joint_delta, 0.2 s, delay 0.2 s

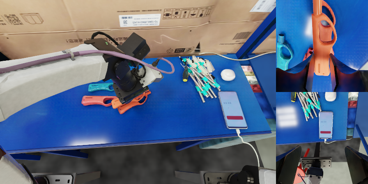R joints -11 85 111 -87 -5 -9, 274 -355 319, 50 -1 -87, -1 -100 1, 87. L joints -42 112 84 -47 7 23, 285 39 62, 10 -26 -96, -92 -39 1, 28. Camera 58 5 557, 45 -1 -89, -1 -100 0

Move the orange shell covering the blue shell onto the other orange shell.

L474508490532463417493
